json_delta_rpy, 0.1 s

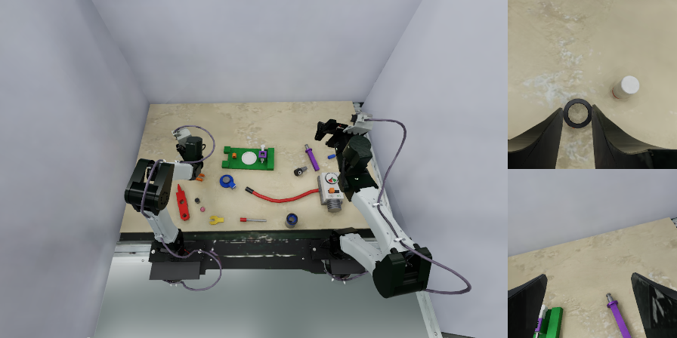R 365 -268 307, 100 -2 -1, -2 -96 -28, 88. L 430 298 49, 79 40 -47, 47 -88 3, 30. Camera -163 8 966, 48 0 -88, -1 -100 -1

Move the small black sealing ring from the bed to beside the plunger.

{"left": {"rotation": {"roll": 0.0, "pitch": 0.2, "yaw": 0.1}, "grip": 0.26}}
